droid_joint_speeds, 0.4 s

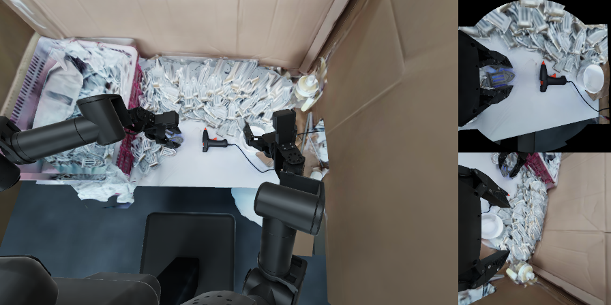R joints 4 -20 -20 -139 -2 76 37, 476 -336 213, 79 21 -58, 27 -96 2, 108. L joints -63 26 -84 -89 26 54 -38, 454 -3 24, 3 -38 -93, -100 -9 0, 51. Camera 200 -234 802, 26 1 -97, 6 -100 0

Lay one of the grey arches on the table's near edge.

[0.00, 0.00, 0.00, 0.00, 0.00, 0.00, 0.00, 0.00, 0.03, -0.02, -0.01, 0.06, -0.02, -0.04, 0.01, 0.53]
